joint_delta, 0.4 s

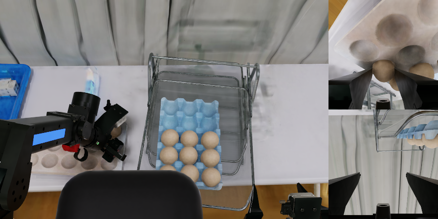R joints 2 4 1 0 1 2, 250 -247 243, 99 2 -12, -2 100 1, 86. L joints -13 128 82 -15 11 26, 473 106 41, 34 -30 -89, 65 76 0, 40. Camera -7 -5 856, 59 -4 -80, -3 -100 3

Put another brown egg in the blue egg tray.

L487431547387493488493
